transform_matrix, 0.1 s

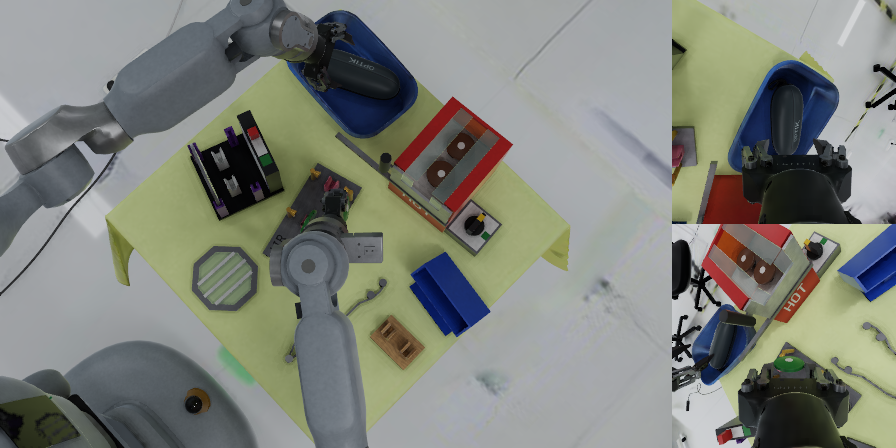R 596 -3 121, 43 24 -87, -59 -65 -48, 49. L 787 189 108, 43 -17 -89, 84 44 32, 74. Camera 361 -228 1448, 15 16 -98, 72 -69 0
right matrix: 0.682 -0.588 0.434 0.596 -0.717 -0.654 0.241 -0.003 0.141 -0.476 -0.868 0.121; gripper: 0.049
left matrix: -0.334 0.837 0.433 0.787 0.881 0.441 -0.172 0.189 -0.334 0.324 -0.885 0.108; gripper: 0.074

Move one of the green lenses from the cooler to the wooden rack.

right matrix: 0.769 -0.453 0.452 0.588 -0.595 -0.766 0.244 -0.019 0.236 -0.457 -0.858 0.133; gripper: 0.039
left matrix: -0.333 0.837 0.434 0.787 0.882 0.440 -0.171 0.189 -0.334 0.325 -0.885 0.109; gripper: 0.075
